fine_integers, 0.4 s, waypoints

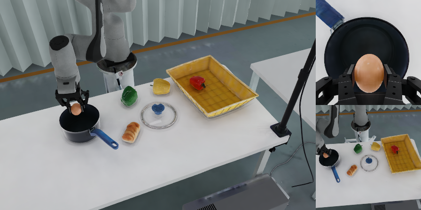R 466 -341 139, 0 -1 -100, -30 -95 1, 41. Camera 1455 -422 1050, -65 31 -69, 43 90 0
46613,-34093,13897,31005,-4711,-19,4075

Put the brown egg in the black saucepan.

46777,-33842,9338,31017,-4699,-27,81
